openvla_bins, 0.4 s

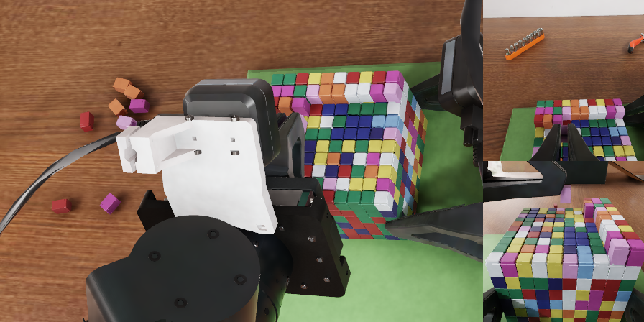R 105 1 757, -86 7 51, 16 -91 38, 81. L 26 -15 723, 29 -72 63, 91 2 -40, 6. Camera 698, -37 -41 -83

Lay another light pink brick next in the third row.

128 128 128 128 128 128 211 129 129 128 128 127 128 9
